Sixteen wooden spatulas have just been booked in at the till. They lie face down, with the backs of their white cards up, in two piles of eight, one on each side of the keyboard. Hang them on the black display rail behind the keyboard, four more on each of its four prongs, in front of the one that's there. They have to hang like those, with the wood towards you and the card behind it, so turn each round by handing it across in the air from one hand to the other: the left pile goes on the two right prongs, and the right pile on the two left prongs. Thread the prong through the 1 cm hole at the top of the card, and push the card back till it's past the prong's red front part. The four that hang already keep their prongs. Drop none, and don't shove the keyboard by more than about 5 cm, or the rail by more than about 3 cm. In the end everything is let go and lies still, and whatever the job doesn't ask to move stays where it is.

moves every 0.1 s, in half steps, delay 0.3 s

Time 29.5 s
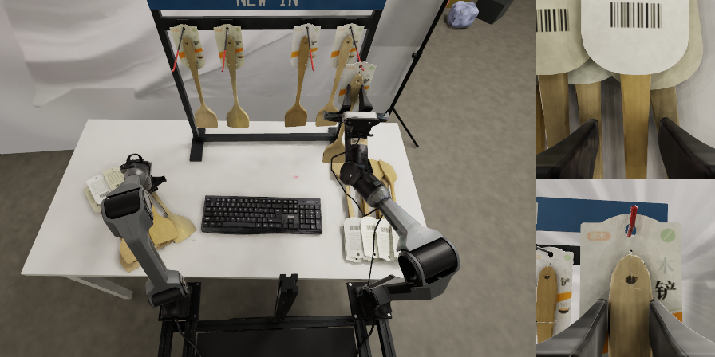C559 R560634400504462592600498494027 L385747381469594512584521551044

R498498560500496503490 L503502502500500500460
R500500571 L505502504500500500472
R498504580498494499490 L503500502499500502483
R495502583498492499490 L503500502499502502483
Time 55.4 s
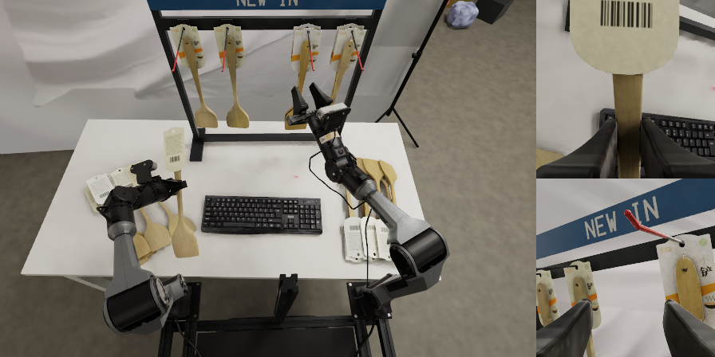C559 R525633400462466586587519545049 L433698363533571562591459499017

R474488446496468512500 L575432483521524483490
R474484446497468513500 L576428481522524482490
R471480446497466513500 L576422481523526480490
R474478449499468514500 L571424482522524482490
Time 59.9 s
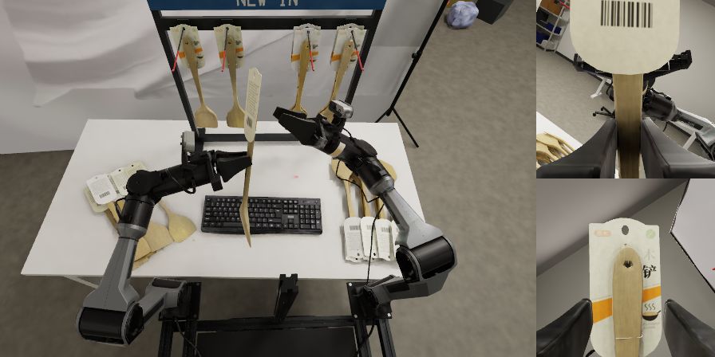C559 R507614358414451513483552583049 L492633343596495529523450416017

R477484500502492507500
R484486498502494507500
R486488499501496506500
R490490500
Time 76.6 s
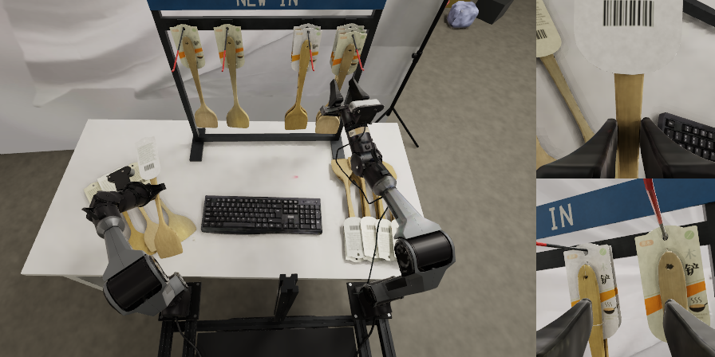C559 R552635407478467592595516528049 L413707363518577562592465516017

R449494455493468512500 L587440497522524485490
R446492452494468511500 L589436494524524483490
R448492453496468512500 L586438494521524483490
R446492452496468512500 L587436493522526482490
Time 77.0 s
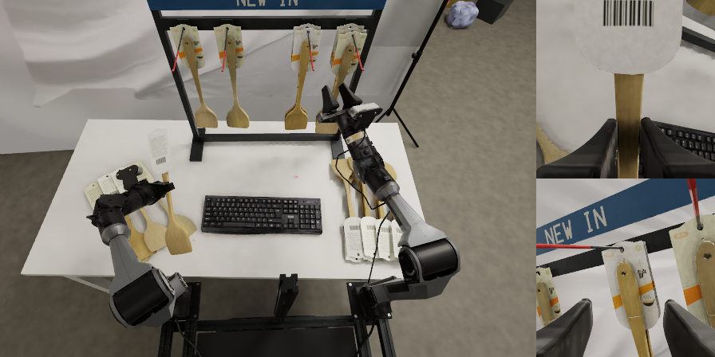C559 R545635401466468588587524542049 L424699363530568568590457503017

R446488449497466513500 L587434490522526482490
R446484449498468512500 L584434488521526483490
R447480448501466511500 L585434486521526483490
R450478447501466511500 L586432484521528483490
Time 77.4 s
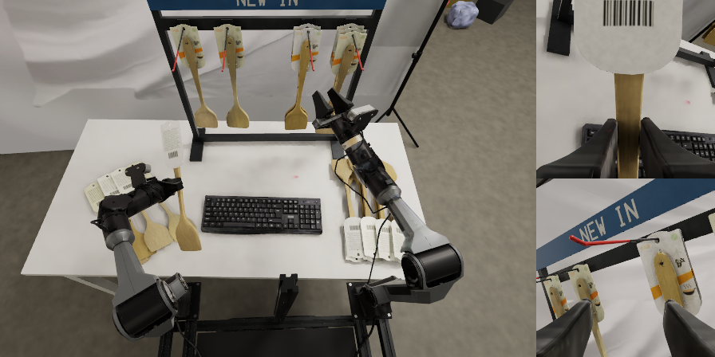C559 R537634395454469583578531555049 L436691362541558570587451489017

R453478447501466511500 L582430484521528483490
R456476447500466513500 L581424482521528483490
R457474448500464513500 L582420481522528482490
R460472450500466513500 L577422480521528483490
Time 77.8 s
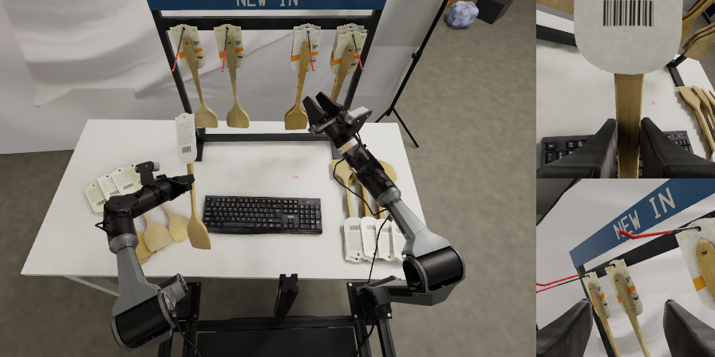C559 R530632389443468575566537566049 L447683361553548569581447475017

R464468449502464514500 L577420477522528482490
R467468448502464514500 L577416474522528482490
R471470454500466513500 L572418473521528483490
R472472455497466513500 L572416470522528482490
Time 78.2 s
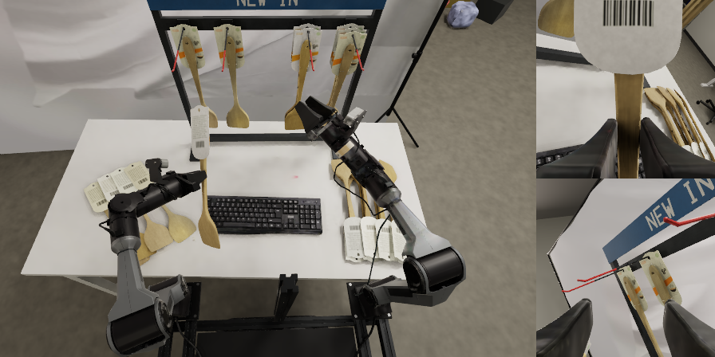C559 R523630383433465565551542575049 L458674359565538566573444461017

R474474456497466513500 L572416468522528482490
R478478460496468512500 L567418467522528482490
R478478460496466512500 L566414465522528482490
R478478460494464511500 L564412464521528481490
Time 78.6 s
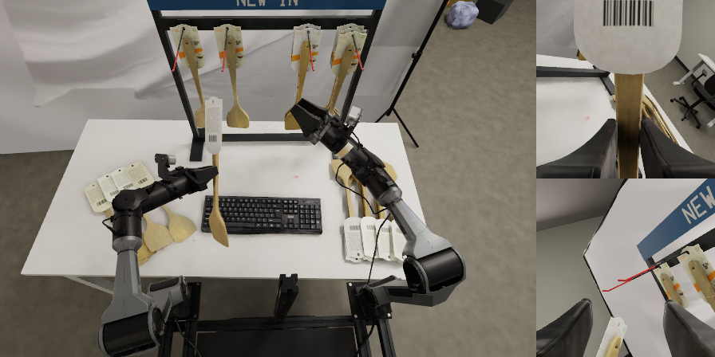C559 R519626377426461554536546581049 L467666357574529561564442449017

R481480462494466511500 L559418465519526482490
R481478459495466509500 L557418466519526479490
R480478461495468509500 L552420470518526481490
R481480462497470508500 L546424471518524481490
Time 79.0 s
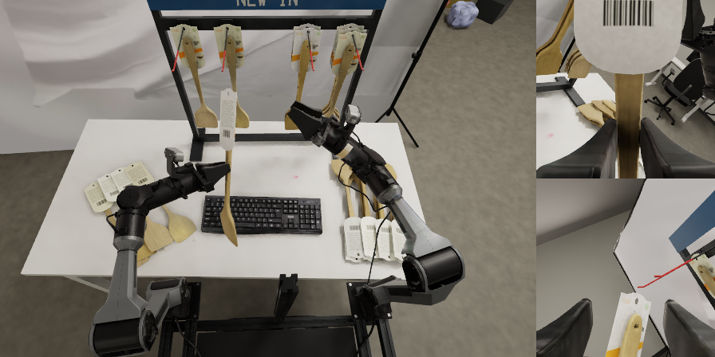C559 R515621370419457540516550585049 L478654352584516551550443435017

R486488473498478506500 L533442478514518486490
R483490476499480504500 L529450480510516487490
R479490478501482506500 L525454482509516489490
R476490479501482506500 L525454482509516489490
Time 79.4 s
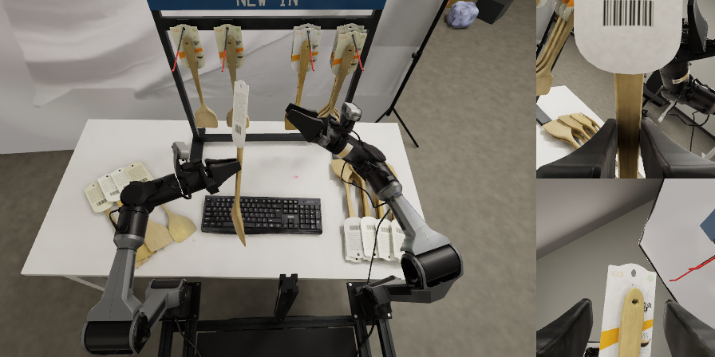C559 R513618365416455530502553585049 L485644347590506543539446425017

R478492480502484504500 L521458483509514489490
R482492483499486504500 L519462482509512492490
R485492483499488504500 L517464482509512492490
R487494484500488503500 L517466482507512491490
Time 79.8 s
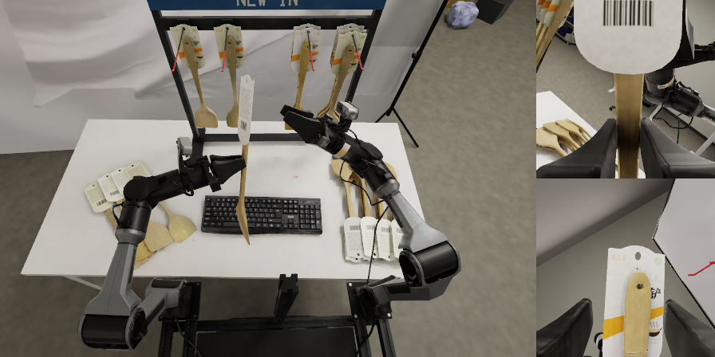C559 R510616362414453522492553584049 L488640346593501537532447421017

R486494486502488504500 L517466485507512491490
R486494486502488504500 L517466482506512492490
R489496488500490503500 L514470486506510492490
R492496491500494503500 L510476487505508494490
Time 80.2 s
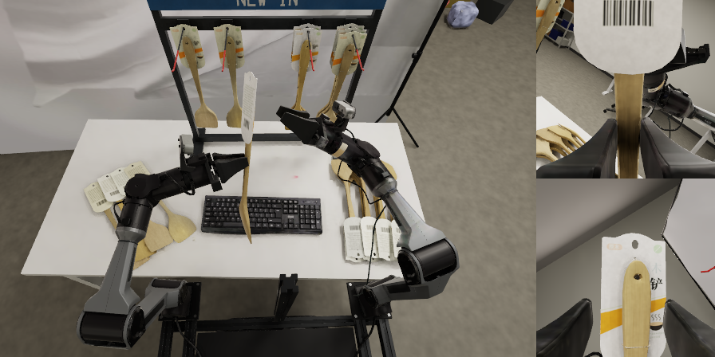C559 R509615360414452517487553584049 L490637345594499534529449419017

R495498493 L507480488504508495490
R495500496 L506482489504506495490
R497500498 L506482489502506494490
R497500498 L506484489502506494490
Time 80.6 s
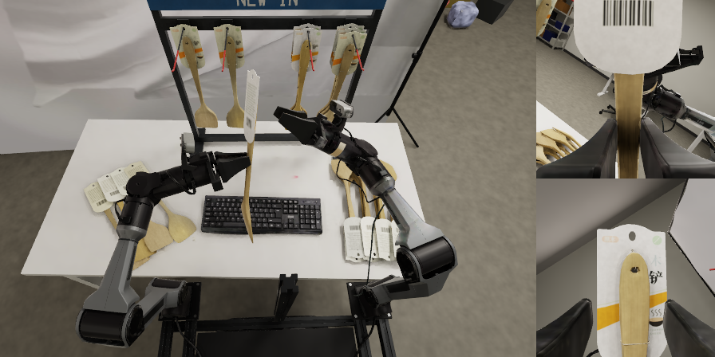C559 R507615359414451514484553584049 L491635344595497532526450418017

L505486491504506495490
L503490492502504497490
L502494497
hold
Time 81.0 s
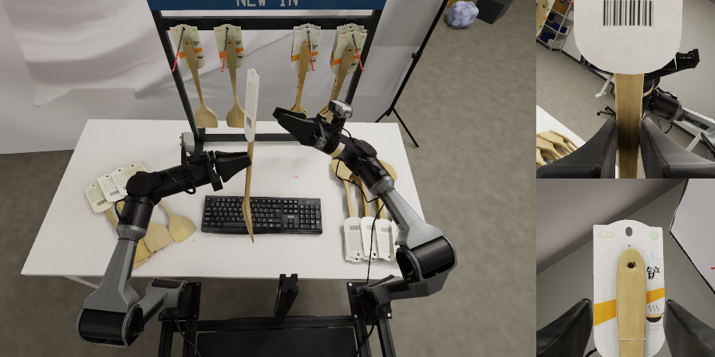C559 R507615358414451514484553583049 L492634344595496531525450417017

hold
hold
hold
R481482505503490502500
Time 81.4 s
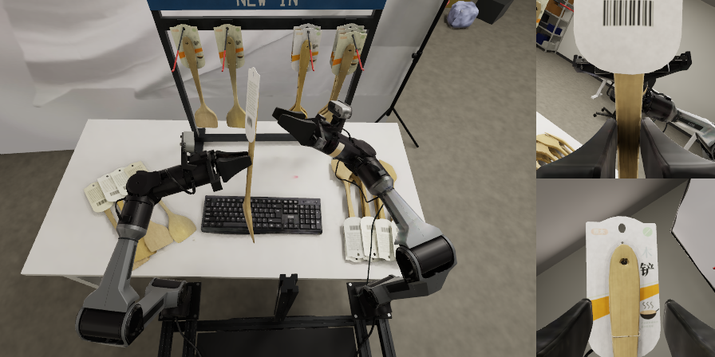C559 R507615358414451513483552584049 L492633343595494530523450416017

R461464507507480508500
R456466504505482507500
R463480499502486504500
R474488497502492501500
R480492499
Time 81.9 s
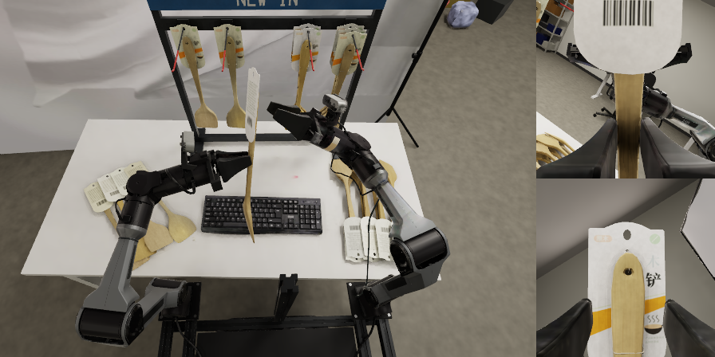C559 R504612359415449508479549584049 L492633343595494530523450416017

R483494499
R486496502
R486498504497500500500
R486498504
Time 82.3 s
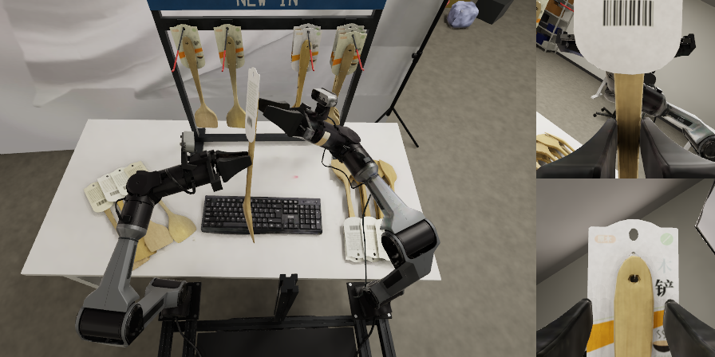C559 R498609358415447501471547584049 L492633343595494529523450416017

R485500506
R491500505
R497500508
R498500509
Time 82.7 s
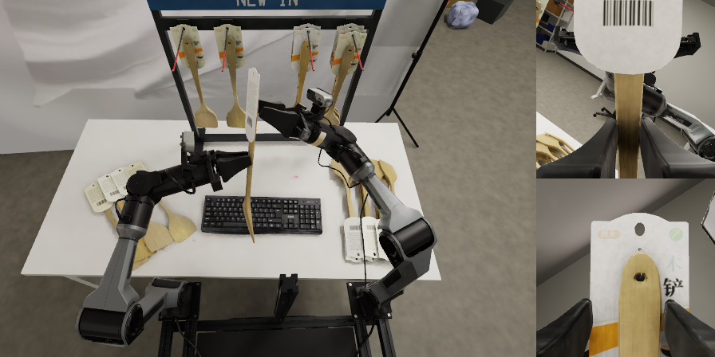C559 R496608357416446499469546583049 L492633343595494529523450416017

R498500509
R500500510
R500500510
R499502507498502499460
R499500504500502500460
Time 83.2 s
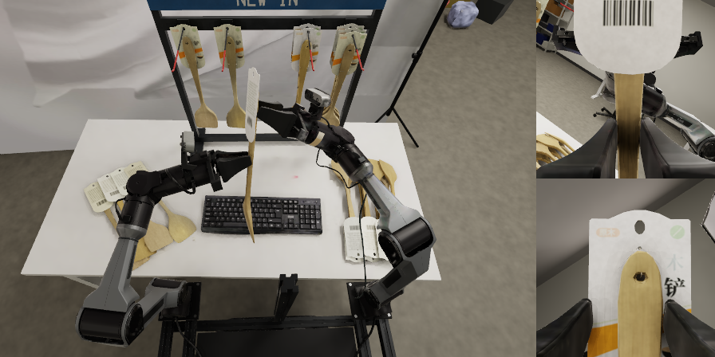C559 R495608357416446499469546583049 L492633343595494529523450416017

R500502503500500500464
R503500500500500500474
R501500498500500500474
R500500500500500500474
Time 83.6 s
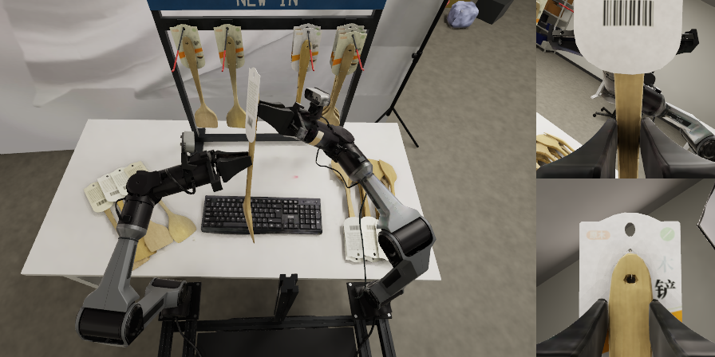C559 R495608358415447501471547583027 L492633343595494529523451416017

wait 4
L500500500500500500540
L500500500500500500540
L500500500500500500540
L500502500500500500540
L500502500500500500540
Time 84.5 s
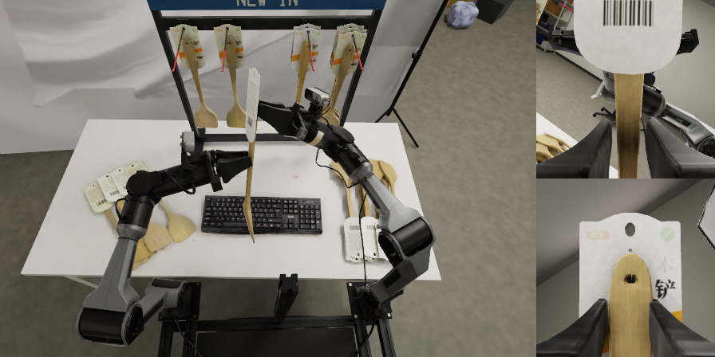C559 R495608358415447501471547583027 L492633343595494529523451416034

L500502500500500500525
L500502500500500500508
hold
hold
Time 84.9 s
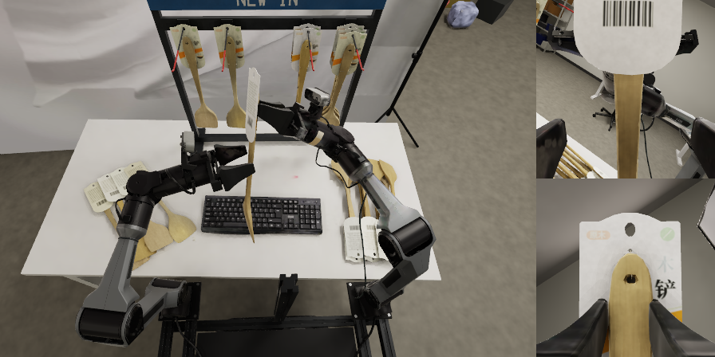C559 R495608358415447501471547583027 L492633343595494529523450416091

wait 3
R510512510502512497490 L477514513495488503500
R518524522504526495490 L454528525489476507500
R520534526507538495490 L442542538486470512500
R523534526511542496490 L441552542483470515500
R520520516511534499490 L455544534487476513500
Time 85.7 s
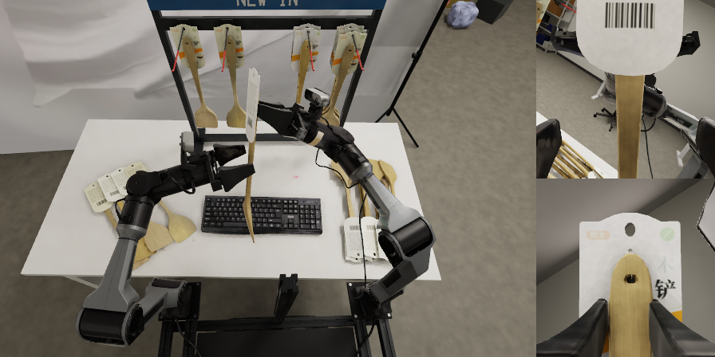C559 R495610359415447502473547584027 L491634344595495532525449418099

R518520512512532497490 L454548532486478514500
R518524512512534497490 L450550534486476514500
R517520508511530496490 L455546531489478514500
R517524508511530496490 L449548531486478514500
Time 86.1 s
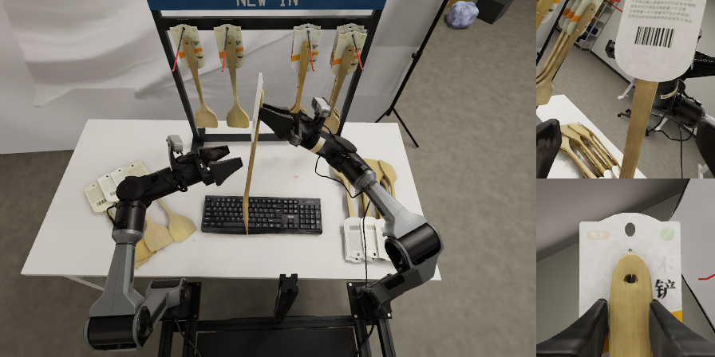C559 R497617364415451518493545589027 L482641351589503546539443427099

R518528509511532496490 L443550534485476516500
R518524507511528496490 L448544530486478514500
R518524509511530496490 L445548530485478516500
R521526509511532496490 L438552533482476516500
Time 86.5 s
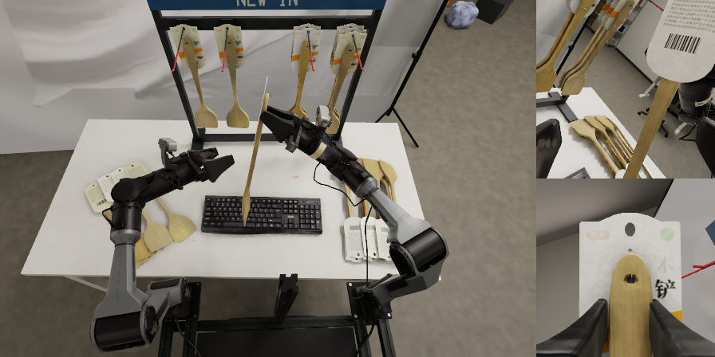C559 R500622368417452531510540591027 L474648356582512555551441437099

R519520505511530496490 L442550531483478515500
R521520509511532496490 L437550531480478515500
R523518510511534496490 L431550532479476517500
R521512509510530497490 L434544529483478515500
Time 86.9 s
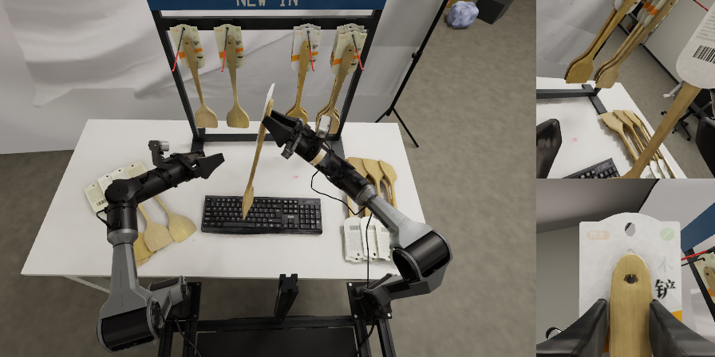C559 R502629371422454542527536589027 L466654360574523563562441448099

R523512510510530497490 L430540526483478518500
R524508511508532496490 L425538527483478518500
R522504507508530496490 L429532525485480516500
R523502510509532495490 L426534523482480516500
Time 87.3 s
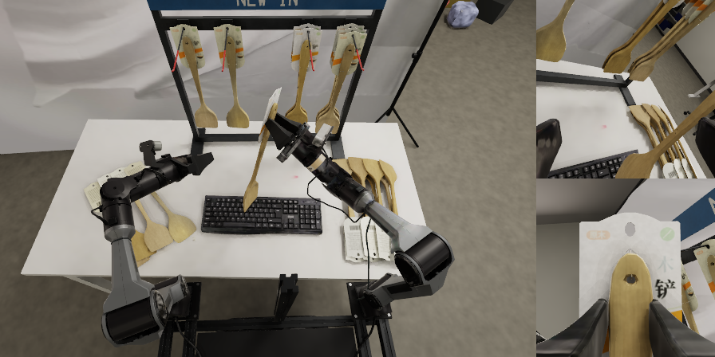C559 R504634374429455554544531584027 L456662364565534568571440463099

R524498511509534495490 L421534522481478518500
R522496507508530496490 L427530518482482516500
R522494507508530493490 L424530519482480516500
R523492510508532493490 L417532518480480515500
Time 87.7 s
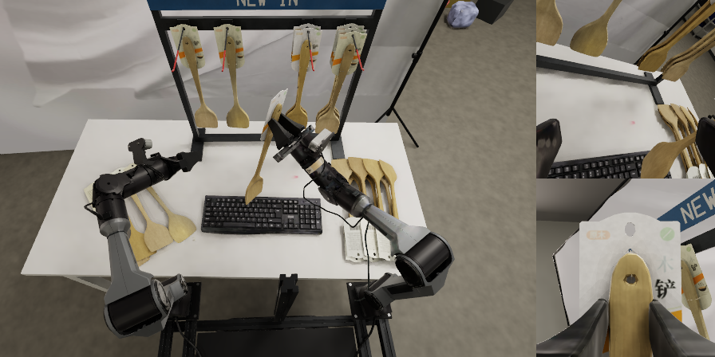C559 R507637377437456564559527576027 L445668368554545571578443476099

R521490509506530492490 L424528516480482515500
R524486509506532492490 L419530515480482515500
R524482509507532491490 L418530514479480517500
R523476506509530492490 L423528510480482515500
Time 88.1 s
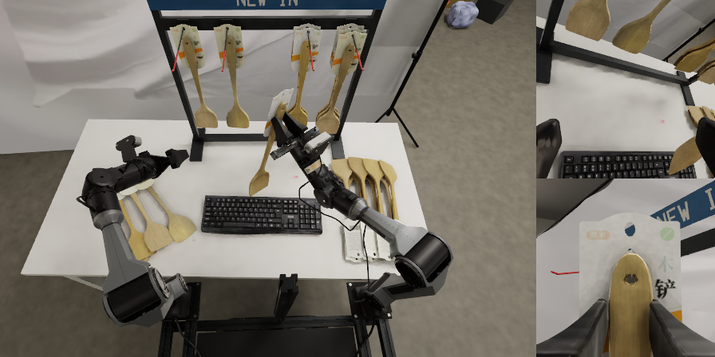C559 R509638380447457573572522566027 L434673372543556570584447490099

R525472507509532495490 L419530512480482515500
R526472506509534492490 L413530513479480517500
R526474506509532492490 L419528512480482515500
R532474508509532492490 L417528511479480517500
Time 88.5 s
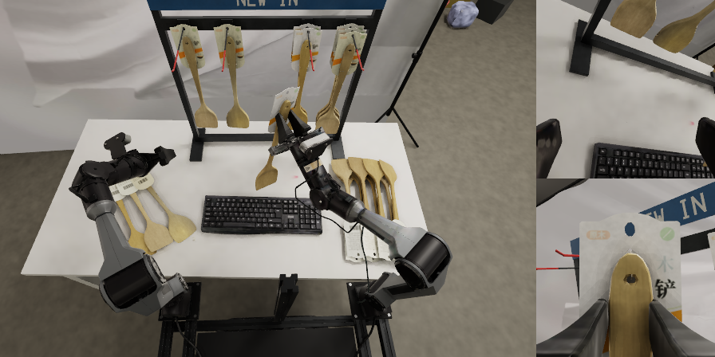C559 R513638382457460581583517553027 L422678374533566567588452504099

R534476509509534492490 L412530511479478517500
R532476508508532493490 L417528511480480515500
R535478507506534492490 L413530510482478516500
R539480508505536491490 L412530511481478518500
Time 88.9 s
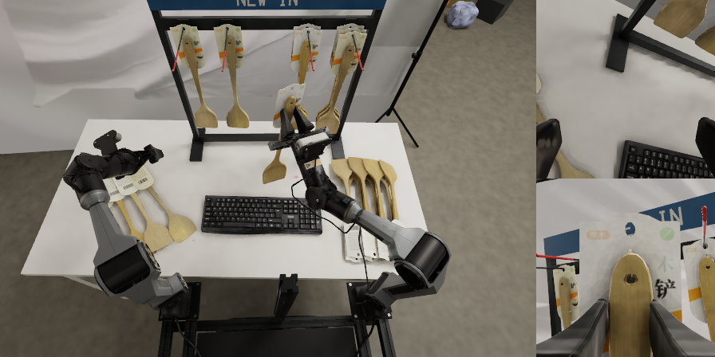C559 R516636384468460586592511539027 L411683376522575562590459517099

R538480507505534491490 L414528511483478518500
R541482510505534491490 L412530511483478518500
R545484510505534491490 L409530512482478519500
R544486509503532490490 L412526511483478518500
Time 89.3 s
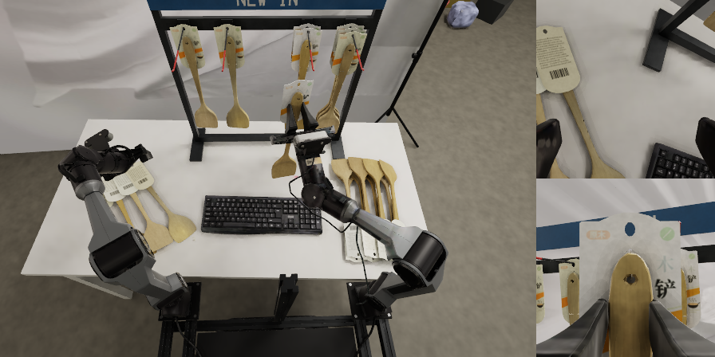C559 R520635386480461590597506525027 L401689378513583555590467529099

R534486512503526492490 L412528511484478520500
R526486516504520495490 L413528510485478519500
R519488515506514499490 L417526511485480519500
R515488510506510499490 L438516507490486515500
